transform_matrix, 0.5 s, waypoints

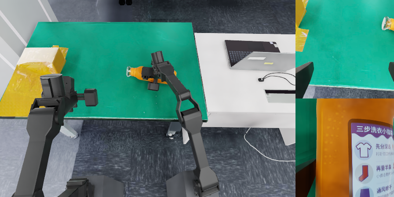R 605 -70 43, 53 21 -82, 85 -18 50, 79. L 352 250 285, 74 1 -68, 0 -100 -2, 86. Camera -9 -7 873, 48 -3 -88, -5 -100 1
right matrix: 0.045 0.848 0.528 0.605 0.959 -0.185 0.215 -0.070 0.280 0.497 -0.822 0.043; gripper: 0.079
left matrix: 0.677 -0.004 0.736 0.352 -0.015 -1.000 0.008 0.250 0.736 -0.017 -0.677 0.285; gripper: 0.086

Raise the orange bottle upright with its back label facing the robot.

right matrix: 0.221 0.485 0.846 0.590 0.808 -0.577 0.120 -0.142 0.547 0.657 -0.519 0.125; gripper: 0.039
left matrix: 0.676 -0.004 0.736 0.352 -0.015 -1.000 0.008 0.250 0.736 -0.017 -0.676 0.286
